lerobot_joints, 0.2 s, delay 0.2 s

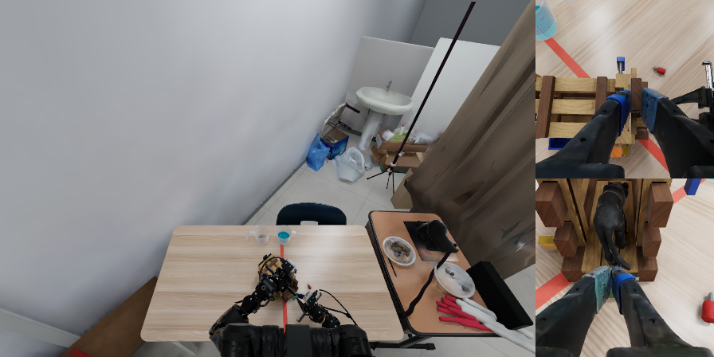R joints -2 25 -35 62 8 17 26, 262 -61 47, 66 67 -35, 71 -70 0, 0. L joints -19 -24 42 115 -28 5 63, 297 -15 209, 54 -51 -67, -69 -72 0, 8. Camera -109 75 1221, 70 2 -71, 3 -100 1
{"right_j1.pos": -2.4, "right_j2.pos": 25.4, "right_j3.pos": -35.0, "right_j4.pos": 61.8, "right_j5.pos": 8.4, "right_j6.pos": 16.6, "right_j7.pos": 26.4, "right_grip.pos": 0, "left_j1.pos": -18.9, "left_j2.pos": -24.2, "left_j3.pos": 41.6, "left_j4.pos": 115.0, "left_j5.pos": -28.2, "left_j6.pos": 5.1, "left_j7.pos": 62.8, "left_grip.pos": 8}

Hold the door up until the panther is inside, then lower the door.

{"right_j1.pos": 1.5, "right_j2.pos": 22.2, "right_j3.pos": -35.9, "right_j4.pos": 58.9, "right_j5.pos": 7.9, "right_j6.pos": 16.9, "right_j7.pos": 24.1, "right_grip.pos": 0, "left_j1.pos": -18.9, "left_j2.pos": -24.2, "left_j3.pos": 41.6, "left_j4.pos": 115.0, "left_j5.pos": -28.2, "left_j6.pos": 5.1, "left_j7.pos": 62.8, "left_grip.pos": 0}
